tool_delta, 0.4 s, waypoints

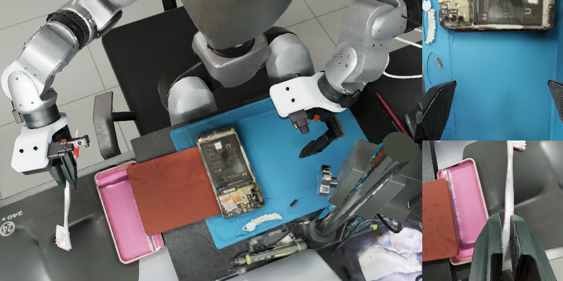R -216 689 285, 21 78 -59, -98 20 -10, 6. L 127 679 374, -40 91 -12, -32 -1 95, 82. Camera 766, 0 89 46, 100 0 0

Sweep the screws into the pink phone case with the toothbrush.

R500479482505500500494 L500500500499499499501
